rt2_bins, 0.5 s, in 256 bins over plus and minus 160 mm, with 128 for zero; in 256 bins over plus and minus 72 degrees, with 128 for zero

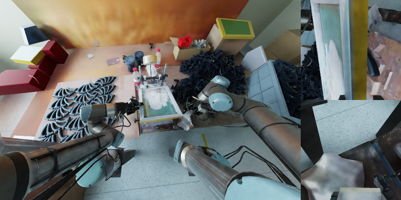R 310 -261 113, -26 25 -93, 39 91 14, 55. L 343 91 202, 31 -83 -46, -34 35 -87, 36. Camera 106 29 741, 46 -1 -89, -1 -100 0

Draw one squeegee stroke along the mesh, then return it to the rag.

0 142 130 146 122 111 136 210 126 127 113 132 123 121 151
